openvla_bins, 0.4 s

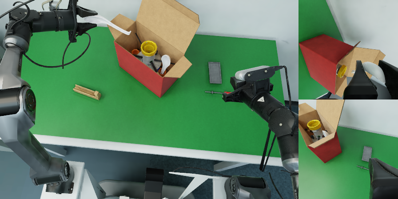R 262 -56 682, -22 -51 83, 97 -24 11, 0. L -191 -273 755, 74 -29 61, 23 -74 -63, 34. Camera 861, 0 -38 -93

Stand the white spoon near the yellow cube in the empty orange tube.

128 128 128 128 128 128 0 144 128 119 163 108 169 0
